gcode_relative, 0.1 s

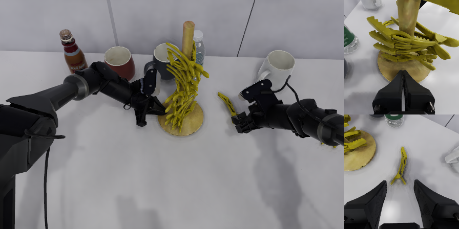R 413 -200 43, 51 33 -79, 55 -83 1, 55. L 431 29 20, 3 -72 -70, -100 -1 -2, 0. Camera 1 4 695, 53 0 -85, 2 -100 2

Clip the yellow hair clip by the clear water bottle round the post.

T1 G91 G1 X0.0 Y0.0 Z0.0 A0.0 B0.0 C0.0 S56.1
T2 G91 G1 X0.0 Y0.6 Z0.0
